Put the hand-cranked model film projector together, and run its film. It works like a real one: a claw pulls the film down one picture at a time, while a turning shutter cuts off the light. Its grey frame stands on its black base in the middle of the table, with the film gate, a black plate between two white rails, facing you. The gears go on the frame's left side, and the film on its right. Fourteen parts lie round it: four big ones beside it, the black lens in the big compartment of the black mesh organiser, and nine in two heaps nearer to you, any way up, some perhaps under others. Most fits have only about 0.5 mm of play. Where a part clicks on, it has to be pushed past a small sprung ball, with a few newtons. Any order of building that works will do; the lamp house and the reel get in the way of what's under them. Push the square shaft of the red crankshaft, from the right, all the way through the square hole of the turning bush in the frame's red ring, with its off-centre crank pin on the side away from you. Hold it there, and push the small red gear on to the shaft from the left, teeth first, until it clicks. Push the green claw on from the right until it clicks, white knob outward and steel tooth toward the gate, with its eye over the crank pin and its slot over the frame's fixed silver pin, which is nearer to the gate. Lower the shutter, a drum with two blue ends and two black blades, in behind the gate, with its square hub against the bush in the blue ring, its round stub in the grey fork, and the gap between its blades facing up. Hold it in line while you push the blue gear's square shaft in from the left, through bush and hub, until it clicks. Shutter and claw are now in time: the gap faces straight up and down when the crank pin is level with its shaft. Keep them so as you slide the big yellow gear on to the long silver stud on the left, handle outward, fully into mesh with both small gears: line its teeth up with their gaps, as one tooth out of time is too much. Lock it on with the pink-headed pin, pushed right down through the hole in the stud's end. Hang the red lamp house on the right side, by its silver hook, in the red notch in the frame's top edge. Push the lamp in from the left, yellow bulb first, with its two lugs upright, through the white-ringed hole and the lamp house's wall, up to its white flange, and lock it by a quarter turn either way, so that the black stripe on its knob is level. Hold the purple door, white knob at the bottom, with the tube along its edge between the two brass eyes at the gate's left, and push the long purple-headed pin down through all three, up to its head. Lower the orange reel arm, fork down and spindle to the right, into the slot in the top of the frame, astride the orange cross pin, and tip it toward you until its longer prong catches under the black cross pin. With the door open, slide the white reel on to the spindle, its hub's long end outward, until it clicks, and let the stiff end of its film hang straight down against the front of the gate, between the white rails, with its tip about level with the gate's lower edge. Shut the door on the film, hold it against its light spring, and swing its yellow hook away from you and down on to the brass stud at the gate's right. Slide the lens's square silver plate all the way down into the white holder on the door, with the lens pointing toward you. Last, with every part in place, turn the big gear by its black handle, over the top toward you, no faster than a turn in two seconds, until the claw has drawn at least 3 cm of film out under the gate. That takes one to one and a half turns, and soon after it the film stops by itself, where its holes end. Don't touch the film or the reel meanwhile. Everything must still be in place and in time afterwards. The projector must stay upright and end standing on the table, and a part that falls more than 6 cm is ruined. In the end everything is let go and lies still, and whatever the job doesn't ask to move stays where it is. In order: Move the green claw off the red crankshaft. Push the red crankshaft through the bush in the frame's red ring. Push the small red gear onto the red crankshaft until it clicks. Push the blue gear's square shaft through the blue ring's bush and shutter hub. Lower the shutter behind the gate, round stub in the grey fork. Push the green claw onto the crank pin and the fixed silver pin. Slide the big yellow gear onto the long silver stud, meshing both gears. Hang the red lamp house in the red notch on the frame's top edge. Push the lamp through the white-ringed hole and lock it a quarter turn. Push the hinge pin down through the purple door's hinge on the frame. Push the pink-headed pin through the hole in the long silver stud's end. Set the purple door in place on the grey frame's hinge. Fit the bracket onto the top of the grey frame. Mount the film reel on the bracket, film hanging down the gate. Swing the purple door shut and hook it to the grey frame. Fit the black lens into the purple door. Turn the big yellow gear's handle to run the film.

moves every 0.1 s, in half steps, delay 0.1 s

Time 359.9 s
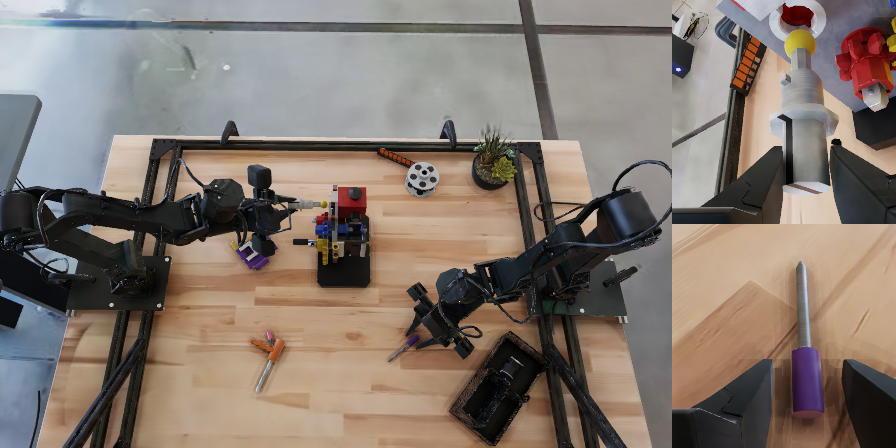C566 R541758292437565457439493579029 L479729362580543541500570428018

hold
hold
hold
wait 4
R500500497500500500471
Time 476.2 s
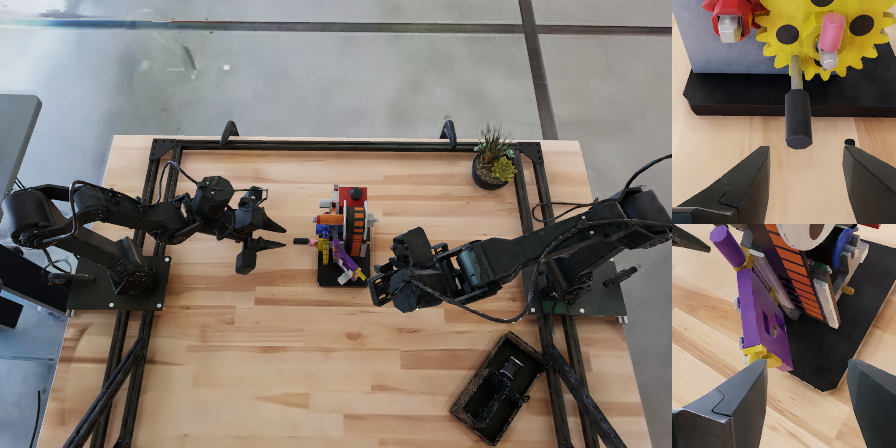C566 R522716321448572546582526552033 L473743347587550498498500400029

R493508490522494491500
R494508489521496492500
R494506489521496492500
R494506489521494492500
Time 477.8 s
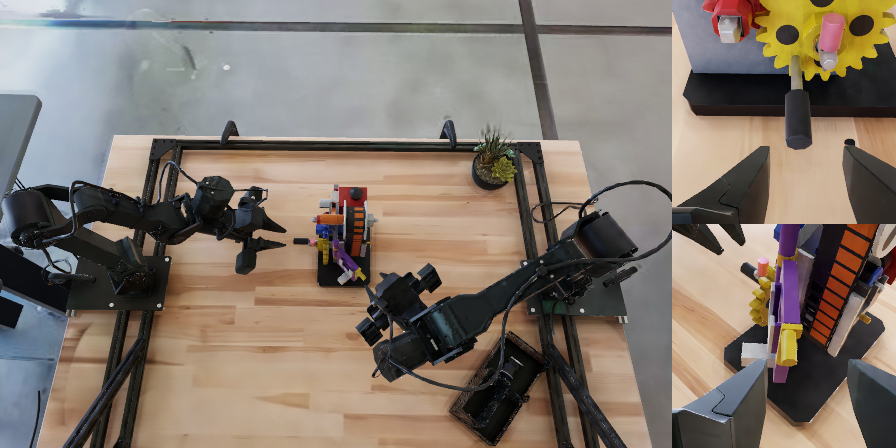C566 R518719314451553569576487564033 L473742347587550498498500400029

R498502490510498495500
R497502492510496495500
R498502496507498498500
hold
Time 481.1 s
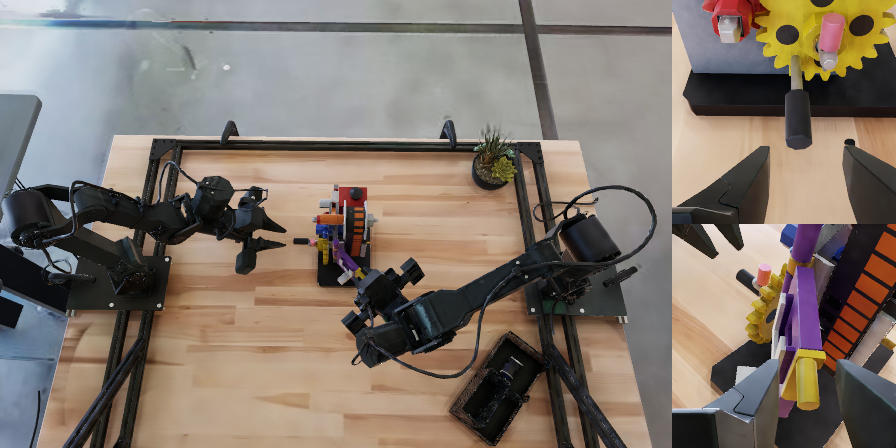C566 R512725321451550572575481564023 L473742347587550498498500400029

hold
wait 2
R500500500500500500477
R499500501501500501477
R500500500500500500488
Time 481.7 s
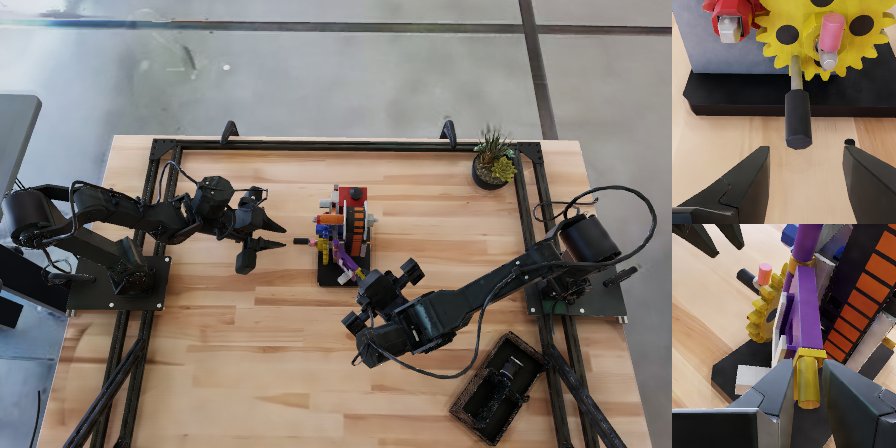C566 R512725321451550572575481564010 L473742347587550498498500400029

R500502500500500500492
R499498499500500500493
R500500500500500500492
hold
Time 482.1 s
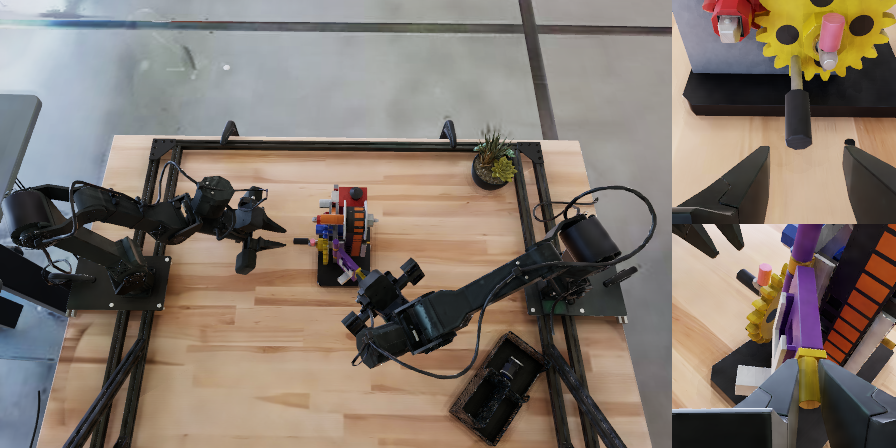C566 R512725321451549572574480564008 L473742347587550498498500400029

hold
R506500508500484500492
R513500515501468501493
R515498519501458501492
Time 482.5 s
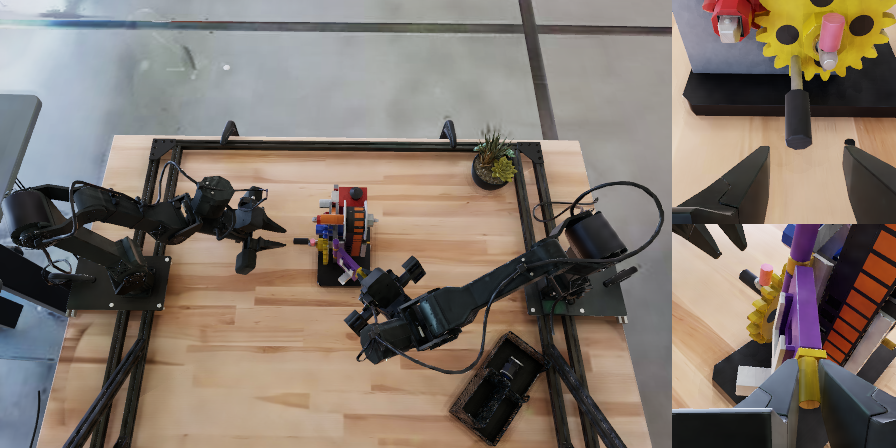C566 R514725322444549566567481571008 L473742347587550498498500400029

R516500521503458500492
R514500523503458500492
R512500522503458500492
R509498522503456500492
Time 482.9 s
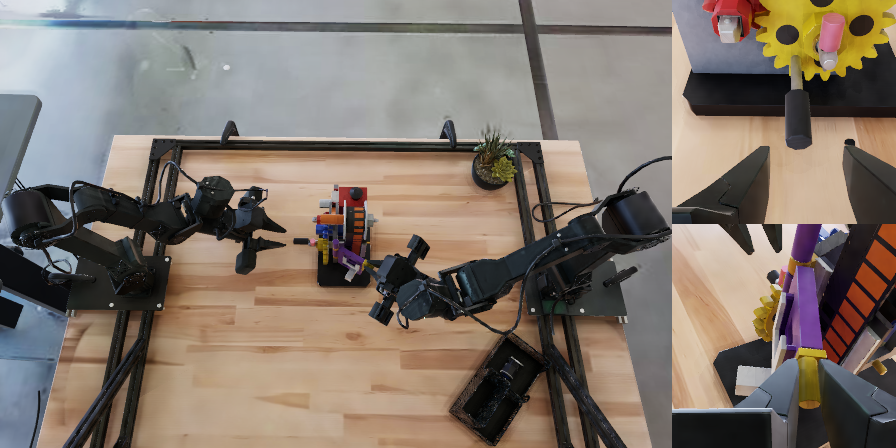C566 R516725326429550550547481586008 L473742347587550498498500400029

R508500524501458501492
R507498525503458503492
R507500525504458501492
R505500524503458500492
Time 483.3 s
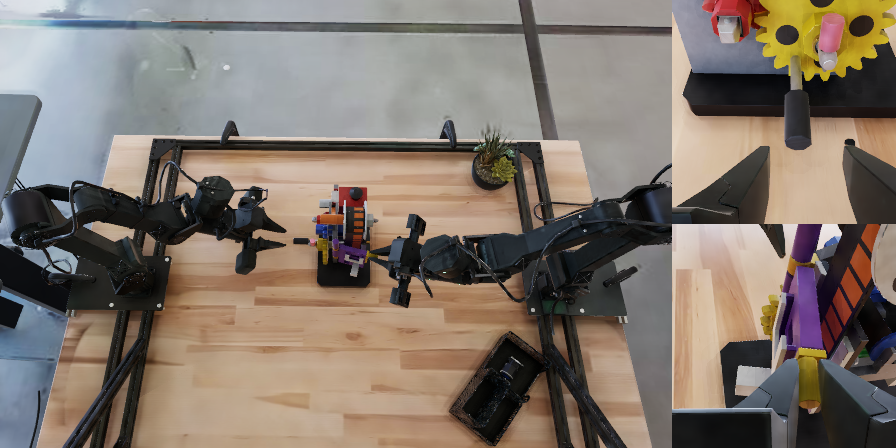C566 R518725330417549528521481596008 L473742347587550498498500400029

R502498524500460500492
R501500517485476502492
R502500513469490501492
R502502510460498499492
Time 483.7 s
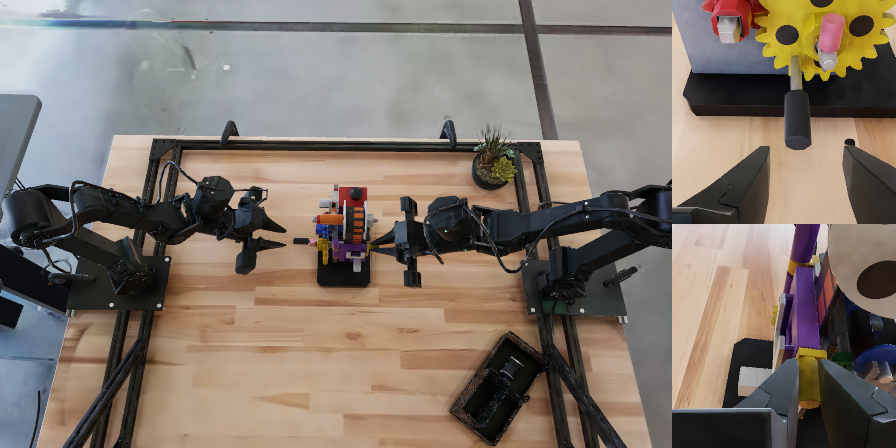C566 R518725335413550504500492600008 L473742347587550498498500400029

R499500510459498500492
R499502510460498502492
R500504511459498500492
R500504508459498500492
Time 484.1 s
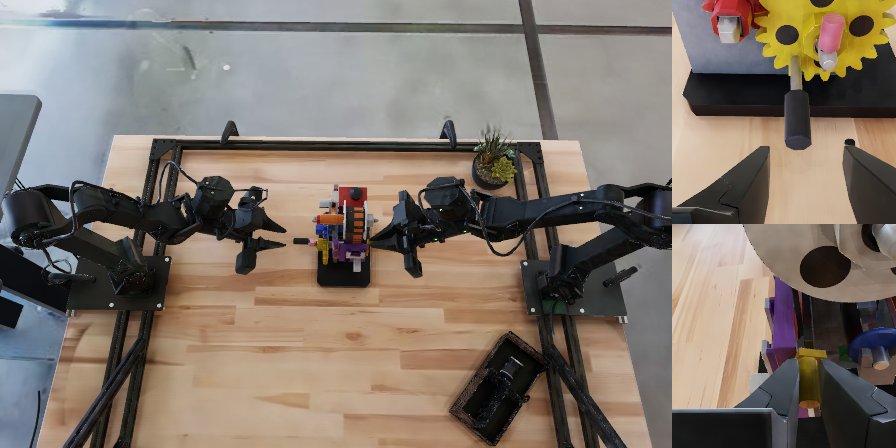C566 R518725337413549492500517599008 L473742347587550498498500400029

R500504508459498500492
R500506508459498500492
R500506508459498500492
R500508508459498500493
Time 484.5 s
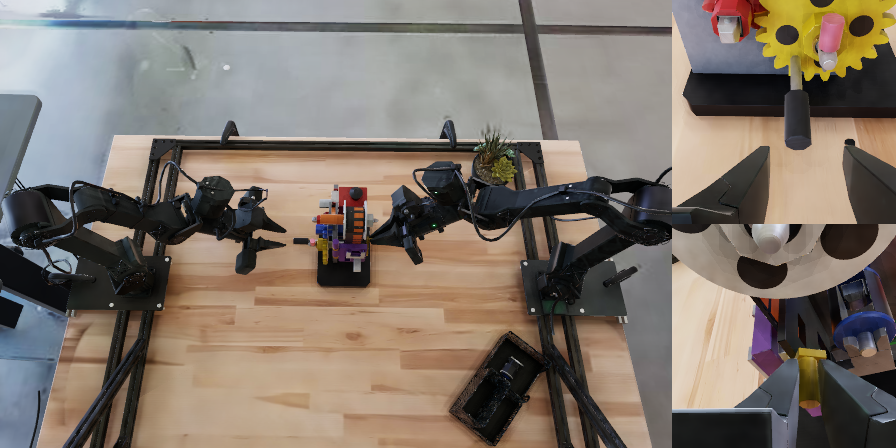C566 R518726338413544478500544590008 L473742347587550498498500400029

R500508508459498500493
R500508506459498500493
R500506506462498500493
R500506503474500498492
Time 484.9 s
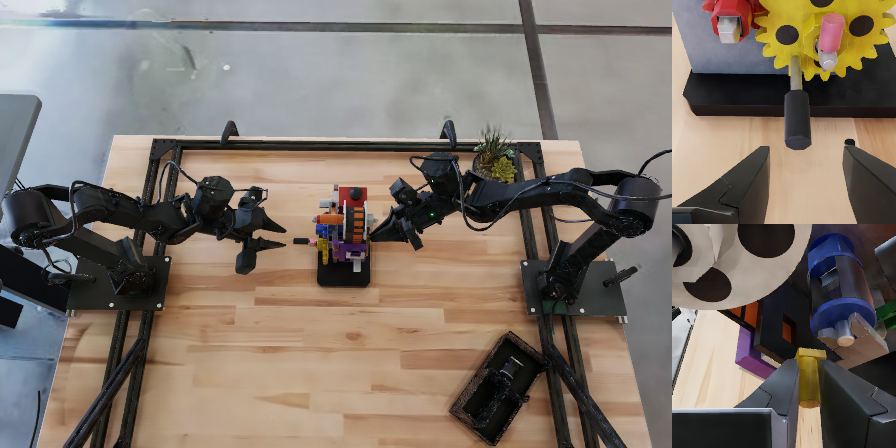C566 R518728340413536466500568573008 L473742347587550498498500400029

R500506503476500500492
R500506503473498500492
R500506503473498500492
R500504503476500500492
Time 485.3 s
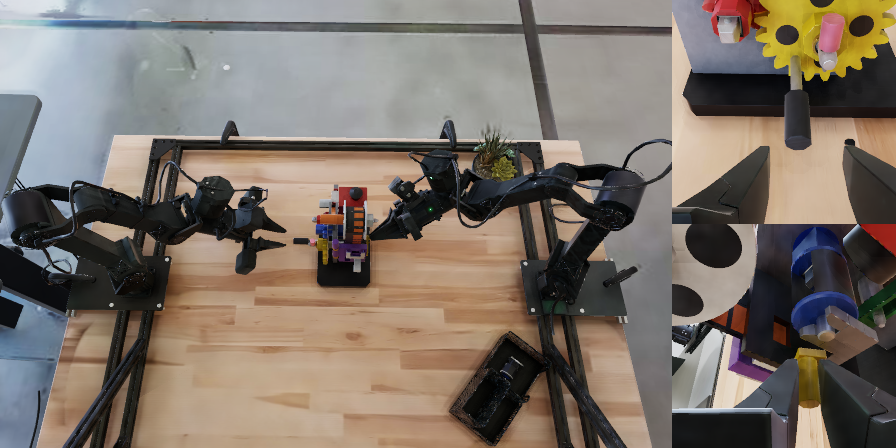C566 R518729341413528459500582557008 L473742347587550498498500400029

R501508501475500501492
R500508503473498500492
R500508503473498500492
R500508503473498500492
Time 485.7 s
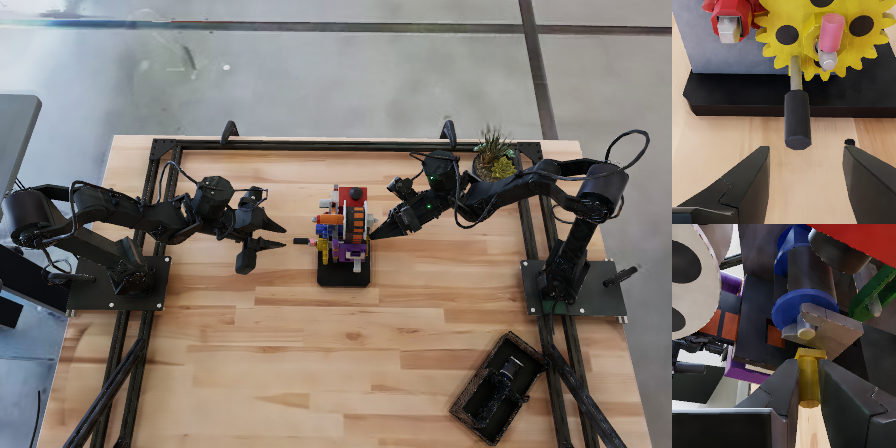C566 R518730341413521455500590544008 L473742347587550498498500400029

R500508500473500500492
R500508500473500500492
R501508499472500501492
R500508500472498501492
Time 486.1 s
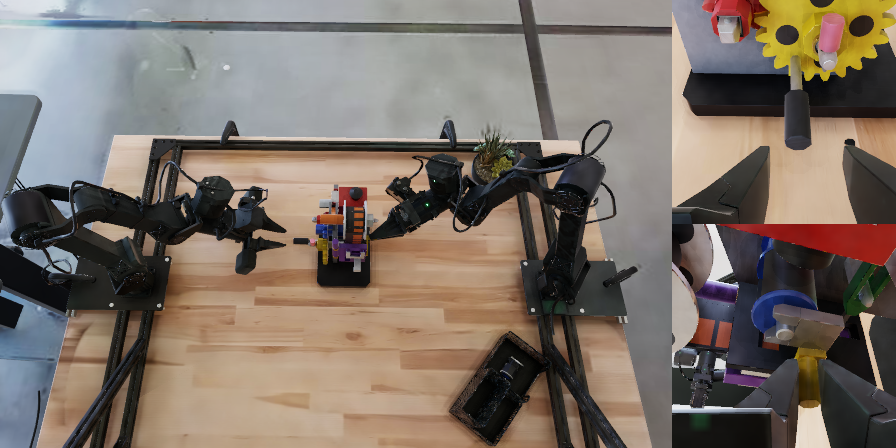C566 R518732341413511452499597524008 L473742347587550498498500400029

R500506500484500499492
hold
hold
hold
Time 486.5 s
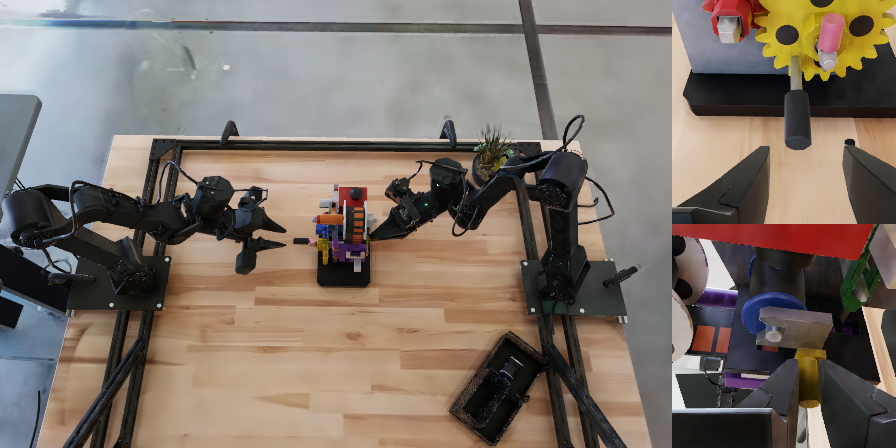C566 R518732341413507451499599517008 L473742347587550498498500400029

hold
R500500500499500499532
R500500500499500499533
R500500500500500500526
R500500500500500500507
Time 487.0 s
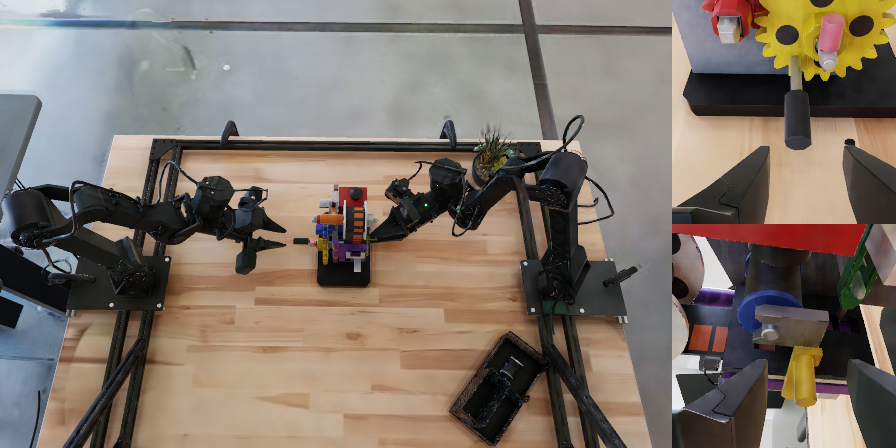C566 R518732341413508451500599516039 L473742347587550498498500400029

hold
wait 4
R510500507
R520498513
R517498511
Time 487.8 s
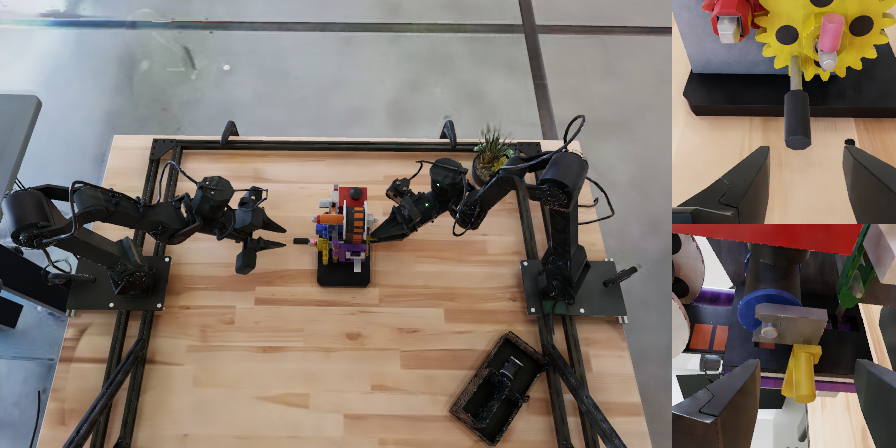C566 R519732342413508451500599516039 L473742347587550498498500400029

R519500506503498500500
R526498505506496497500
R524498506506498497500
R515498489510494495500
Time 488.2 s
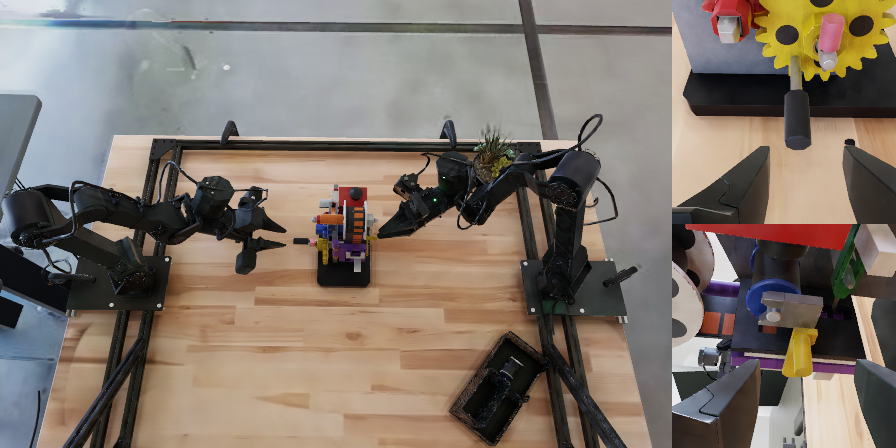C566 R524732344414510450501598519039 L473742347587550498498500400029

R508498477511492494500
R506498473512490492500
R508498477513492495500
R506496481510494495500
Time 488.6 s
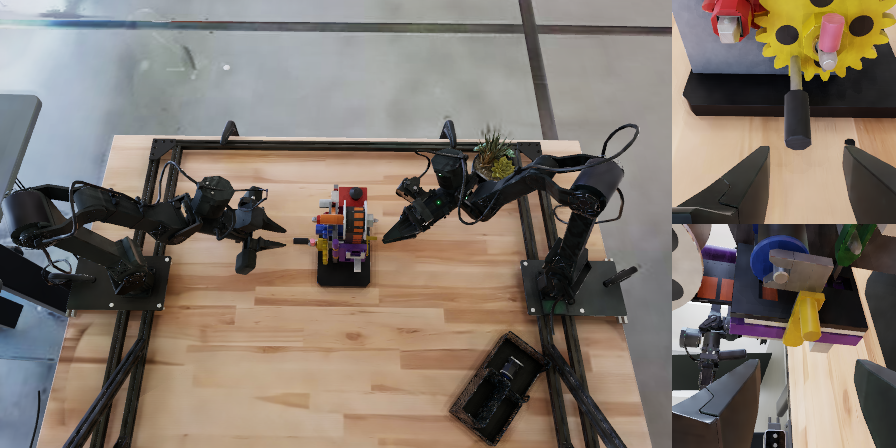C566 R526731339418518446504596526039 L473742347587550498498500400029

R504498490507496498500
R505498491504496498500
R507496490504496498500
R507496487504496498500
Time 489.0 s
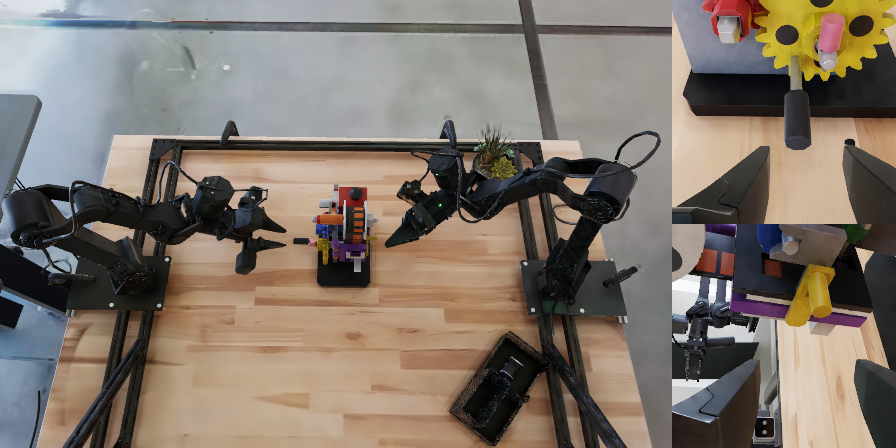C566 R527731337419521445505595530039 L473742347587550498498500400029

R505496488506496500500
R507498490504496498500
R505498491504496498500
R504498493
